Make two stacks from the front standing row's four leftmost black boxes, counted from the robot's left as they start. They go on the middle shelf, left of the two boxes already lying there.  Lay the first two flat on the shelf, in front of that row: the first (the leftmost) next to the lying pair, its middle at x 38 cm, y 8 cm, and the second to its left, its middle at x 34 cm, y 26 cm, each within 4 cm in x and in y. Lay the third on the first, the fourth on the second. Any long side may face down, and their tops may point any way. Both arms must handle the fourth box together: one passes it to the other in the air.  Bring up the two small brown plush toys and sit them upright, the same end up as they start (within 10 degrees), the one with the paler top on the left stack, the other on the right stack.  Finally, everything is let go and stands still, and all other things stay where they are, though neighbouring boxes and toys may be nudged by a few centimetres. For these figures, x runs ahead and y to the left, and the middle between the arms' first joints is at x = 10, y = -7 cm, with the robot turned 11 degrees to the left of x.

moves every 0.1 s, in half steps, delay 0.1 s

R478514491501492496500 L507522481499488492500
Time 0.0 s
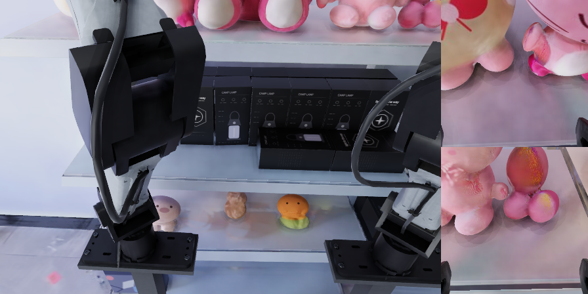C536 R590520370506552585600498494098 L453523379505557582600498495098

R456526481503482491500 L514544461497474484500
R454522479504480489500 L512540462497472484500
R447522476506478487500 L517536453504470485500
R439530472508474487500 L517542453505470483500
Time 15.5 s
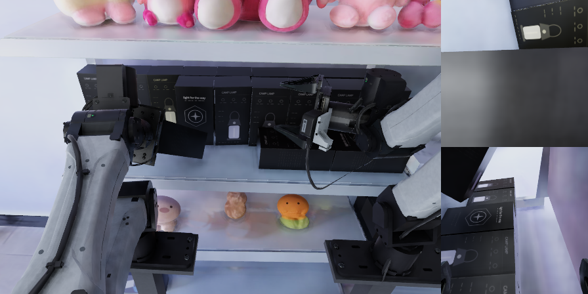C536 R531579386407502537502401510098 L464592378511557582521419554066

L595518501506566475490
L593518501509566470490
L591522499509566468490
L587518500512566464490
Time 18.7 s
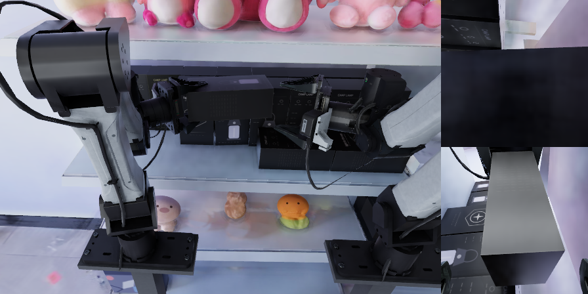C536 R531579386407502537502401510098 L491579396587498549492401509066

L501496496
L501496496
L502496498
hold
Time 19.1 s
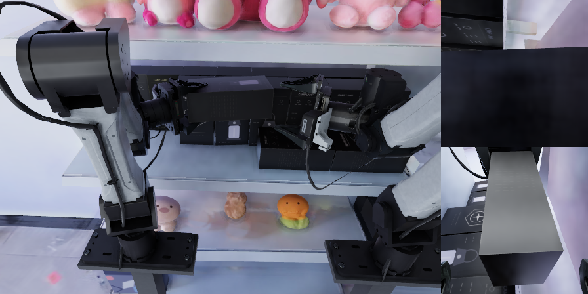C536 R531579386407502537502401510098 L491579396587497549493401508066

hold
hold
R491502508500500498500
R484502513499500496500
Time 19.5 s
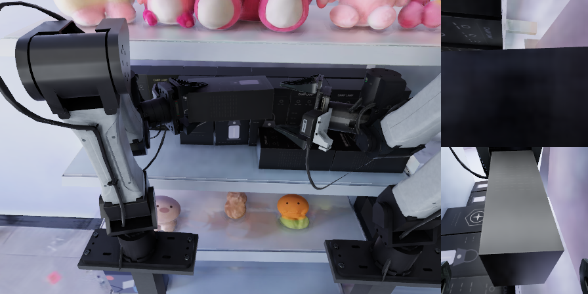C536 R531579385407502537502401511098 L491579396587498549493401508066

R481498519499500496500
R484498525501502496500
R488500524
R489502520501502496500
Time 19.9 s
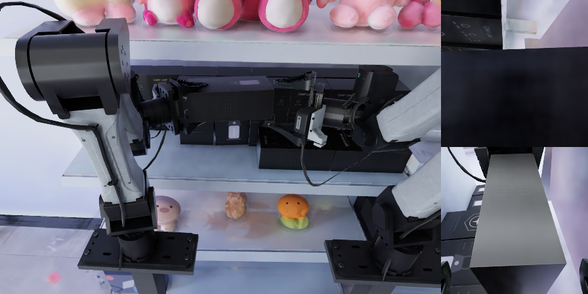C536 R528578387406503535500401511098 L491579396587498548493401508066

R489502518
R487500518501500496500
R489500518
R494502515
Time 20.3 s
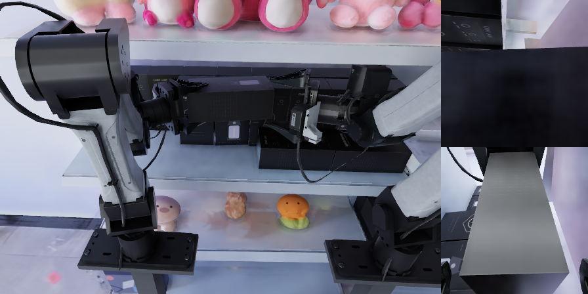C536 R525577389406505534499401511098 L492579396588498548493401508066

R498504511
R499506508
R499506508
R499506508
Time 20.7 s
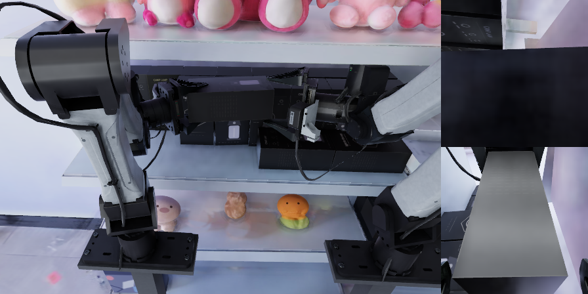C536 R525577389406505534499401510098 L491579396588498548493401508066

R501504506
R501502504
hold
hold
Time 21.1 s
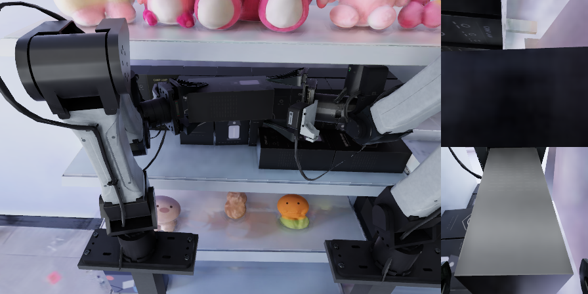C536 R525578390406505535498401510098 L492579396588498548493401508066

hold
hold
R500498498500500500460 L500500500
R500498498500500500460
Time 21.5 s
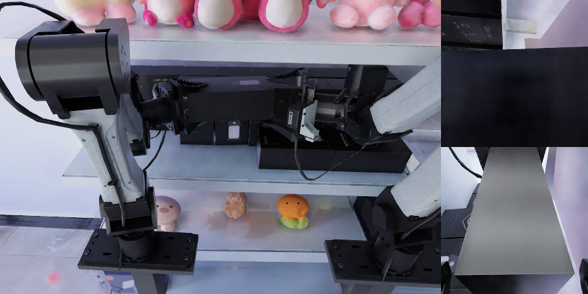C536 R525578390406506535498401511078 L492579396588498548493401508066

R500496498500500500472
R500496498502500500485
R500496498502500500485
R500496498502500500485
